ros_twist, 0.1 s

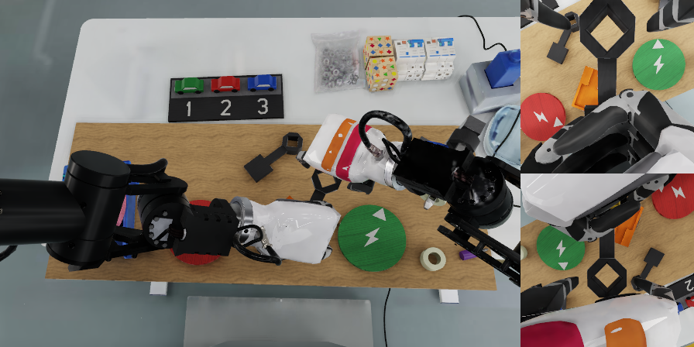R 402 -35 260, 1 5 -100, 37 93 5, 64, tips -26 104 191, -28 183 198, -32 130 140, -50 131 138, -69 135 136. L 321 -2 233, 33 -6 -94, -36 -93 -6, 45, tips 25 116 191, 27 178 197, 33 132 139, 50 134 137, 68 137 135. Camera 174 23 875, 34 7 -94, 9 -100 -4

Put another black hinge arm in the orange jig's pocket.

right_twist: {linear: {x: 0.001, y: -0.002, z: -0.008}, angular: {x: 0.02, y: -0.03, z: 0.02}}
right_gripper: {position: 0.026}
right_thumb: {thumb_x: 0.007, thumb_y: 0.087, thumb_z: -0.008}
right_index: {index_x: 0.008, index_y: -0.087, index_z: -0.011}
right_middle: {middle_x: 0.000, middle_y: 0.000, middle_z: 0.000}
right_ring: {ring_x: 0.000, ring_y: 0.000, ring_z: 0.000}
right_little: {little_x: 0.000, little_y: 0.000, little_z: 0.000}
left_twist: {linear: {x: 0.000, y: 0.000, z: 0.000}, angular: {x: 0.00, y: 0.00, z: 0.00}}
left_gripper: {position: 0.000}
left_thumb: {thumb_x: 0.000, thumb_y: 0.000, thumb_z: 0.000}
left_index: {index_x: 0.000, index_y: 0.000, index_z: 0.000}
left_middle: {middle_x: 0.000, middle_y: 0.000, middle_z: 0.000}
left_ring: {ring_x: 0.000, ring_y: 0.000, ring_z: 0.000}
left_little: {little_x: 0.000, little_y: 0.000, little_z: 0.000}
